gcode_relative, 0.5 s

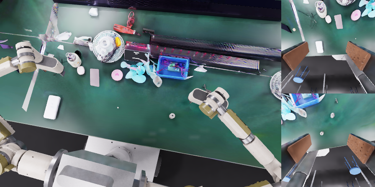R 428 -358 362, 3 1 -100, -14 -99 -1, 80. L 410 370 375, 0 2 -100, 0 -100 -2, 84. Camera 205 -121 1420, 19 5 -98, 25 -97 0

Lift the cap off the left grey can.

T1 G91 G1 X-17.4 Y28.5 Z-86.1 A0.3 B1.1 C-26.1 S66.6
T2 G91 G1 X0.5 Y0.1 Z0.0
